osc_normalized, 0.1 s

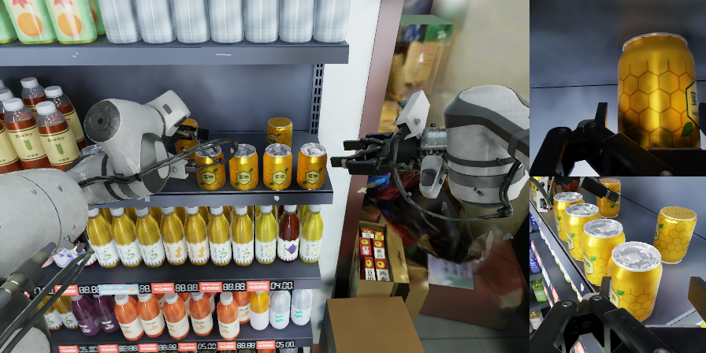R 547 -37 96, 32 89 -31, 94 -33 2, 74. L 638 352 60, 87 -3 -50, 4 100 0, 85. Camera -108 2 474, 81 16 -57, 19 -98 0

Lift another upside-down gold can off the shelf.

[0.000, 0.000, 0.000, 0.003, 0.008, 0.005, -0.68, 0.000, -0.003, 0.002, -0.003, -0.004, -0.001, 0.00]
